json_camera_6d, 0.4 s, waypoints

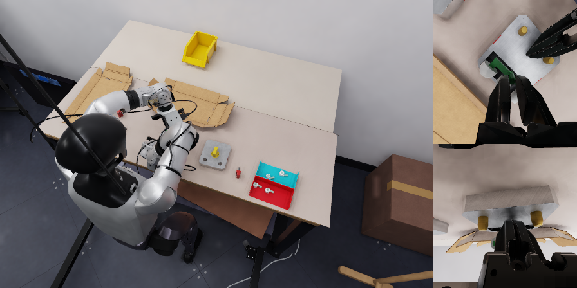R -181 0 1050, 22 -17 96, -92 -36 15, 0. L -166 -58 1039, 12 69 72, -87 43 -26, 8. Camera 937, 0 -50 -86
{"right": {"position": [-0.181, 0.000, 1.050], "rotation": [-0.320, 0.917, 0.239, -0.920, -0.361, 0.151], "gripper": 0.000}, "left": {"position": [-0.166, -0.058, 1.039], "rotation": [0.483, 0.588, -0.649, -0.867, 0.425, -0.260], "gripper": 0.008}}

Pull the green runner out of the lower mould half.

{"right": {"position": [-0.179, 0.001, 1.032], "rotation": [-0.292, 0.943, 0.162, -0.928, -0.320, 0.189], "gripper": 0.000}, "left": {"position": [-0.172, -0.068, 1.036], "rotation": [0.483, 0.584, -0.652, -0.867, 0.425, -0.261], "gripper": 0.000}}
